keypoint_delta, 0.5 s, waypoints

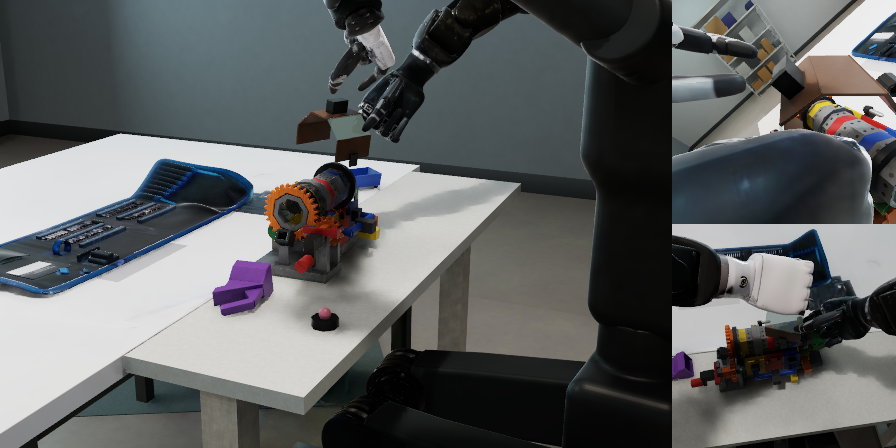R 40 278 1344, -53 24 -81, -57 61 55, 1, tips -33 94 165, -35 124 174, -33 94 115, -52 95 113, -70 99 108. L 16 207 1340, -46 78 42, 71 3 71, 54, tips 3 82 166, 5 155 179, 14 99 111, 32 102 111, 50 107 111. Camera 466, 0 30 95, 100 0 0

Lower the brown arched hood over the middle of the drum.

R500500500497503502502497498t500499500i500500500 L485530515497500496503500503t500500500i500500500
